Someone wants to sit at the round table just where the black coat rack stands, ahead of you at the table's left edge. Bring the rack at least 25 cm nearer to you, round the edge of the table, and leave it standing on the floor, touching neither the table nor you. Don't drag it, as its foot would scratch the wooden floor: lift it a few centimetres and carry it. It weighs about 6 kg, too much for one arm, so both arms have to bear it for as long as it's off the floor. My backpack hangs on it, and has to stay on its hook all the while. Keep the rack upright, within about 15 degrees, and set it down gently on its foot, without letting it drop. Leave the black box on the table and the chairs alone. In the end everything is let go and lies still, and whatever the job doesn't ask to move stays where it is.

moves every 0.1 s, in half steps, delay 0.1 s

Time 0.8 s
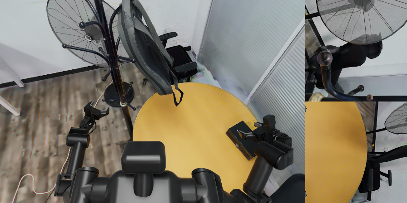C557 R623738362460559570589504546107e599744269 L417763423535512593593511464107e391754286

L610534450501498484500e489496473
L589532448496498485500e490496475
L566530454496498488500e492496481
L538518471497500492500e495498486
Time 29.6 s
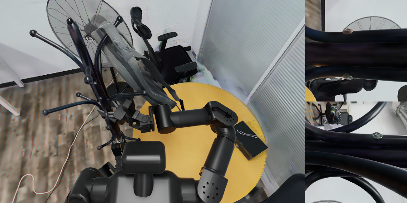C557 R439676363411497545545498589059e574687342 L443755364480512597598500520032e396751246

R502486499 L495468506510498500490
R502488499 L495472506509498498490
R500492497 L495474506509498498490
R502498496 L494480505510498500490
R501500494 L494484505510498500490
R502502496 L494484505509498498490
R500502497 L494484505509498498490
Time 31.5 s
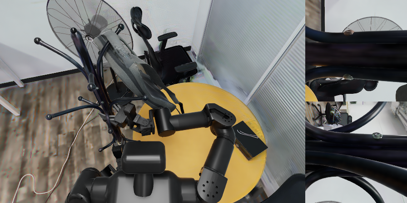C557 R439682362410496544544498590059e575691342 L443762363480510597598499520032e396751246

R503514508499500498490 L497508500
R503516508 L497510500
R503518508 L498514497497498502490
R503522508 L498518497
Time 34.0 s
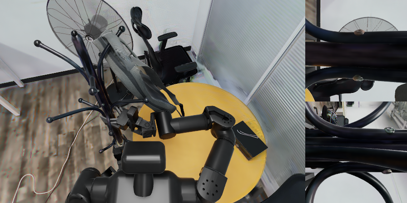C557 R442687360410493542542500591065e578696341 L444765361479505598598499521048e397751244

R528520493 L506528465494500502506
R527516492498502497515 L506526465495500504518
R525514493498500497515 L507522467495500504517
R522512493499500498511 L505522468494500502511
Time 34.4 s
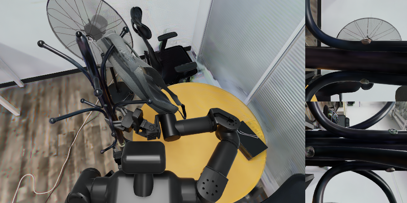C557 R446688358410493542543500591077e582696338 L445766356479505598598499521066e397750242

R521512494 L505520471494500502500
R518512491 L503518472495500504500
R517510492 L503518475
R512510496 L502518480494500502500
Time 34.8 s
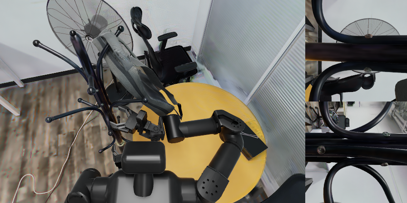C557 R450688357410493543543499590079e586696336 L446767352479505598598498521067e397748240

R510510497498500497527 L504518482494500502539
R510510497498500497527 L502516480495500504539
R512508496499500498520 L502516480495500504528
R509508495499502498506 L502516480495500504510
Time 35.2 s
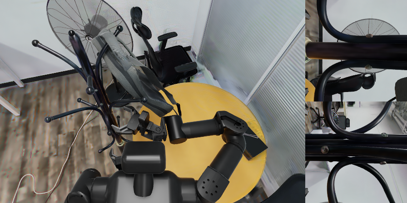C557 R452688356410494542543500591106e588696335 L447767350479506598598499521106e397747239

R509508495 L504514482
R508508497 L502516483
R509508498 L502516483
R509508498 L502516483
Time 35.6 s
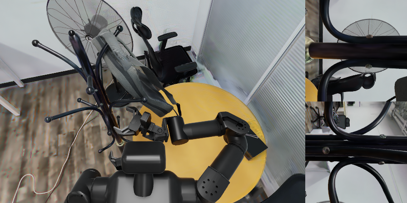C557 R454688355410493543543499590107e590696333 L447767348479506598598499521107e397747238

R509508498 L502516483
R508508497 L501516484
R508508497 L502516483
R508508497 L502514483
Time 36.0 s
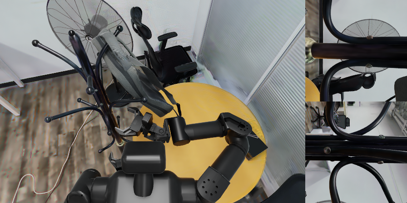C557 R456688354410493543543499590107e592696332 L448767346479506598598499521107e396746237

R509508498 L502516483
R508506497 L502514483
R508506497 L503516485
R504508499 L501516489
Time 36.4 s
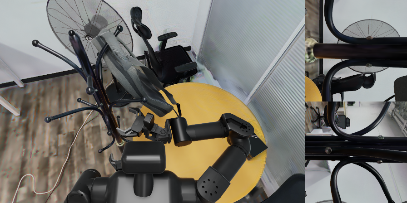C557 R457688353410494543543500590107e593696331 L448767344479506598598499521107e396745236

R501508502 L500516490
R501508502 L498516491
R501508502 L499516493
R500508500 L499516493
R498508501 L499514493
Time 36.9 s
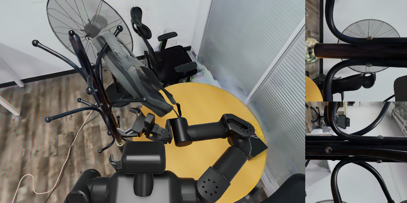C557 R457688353410494543543500590107e593696331 L448767344479506598598499521107e396745236

R498506501 L501510494
L500506497
L500504497
hold
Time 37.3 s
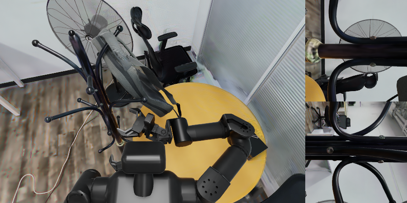C557 R457688353410494543543500590107e593696331 L448768343479507597598500521107e396745236

hold
hold
hold
hold
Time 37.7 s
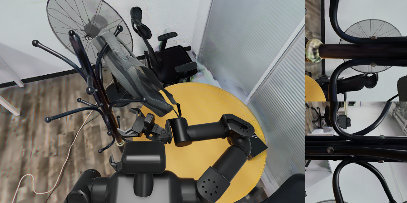C557 R457688353410494543543500590107e593696331 L448768343479507597598500521107e396745236

hold
hold
hold
hold
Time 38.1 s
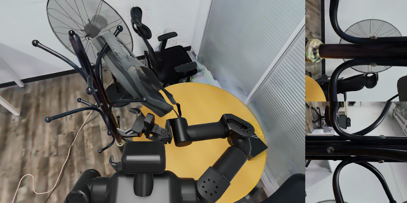C557 R457688353410494543543500590107e593696331 L448768343479507597598500521107e396745236

hold
hold
hold
hold
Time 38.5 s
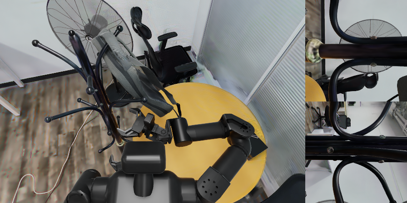C557 R457688353410494543543500590107e593696331 L448768343479507597598500521107e396745236

done
